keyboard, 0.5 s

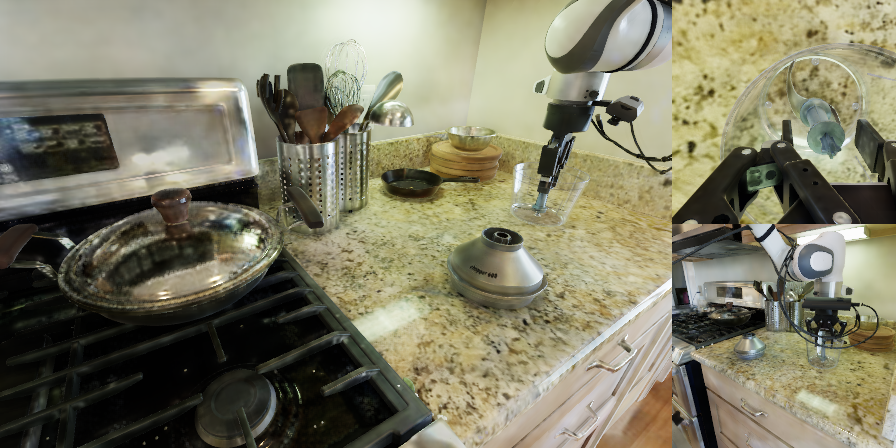R 439 247 647, 0 100 -1, -70 0 -72, 50. Camera 323, 0 46 89, 100 1 0

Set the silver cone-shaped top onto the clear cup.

> a8 r90 s8 z36
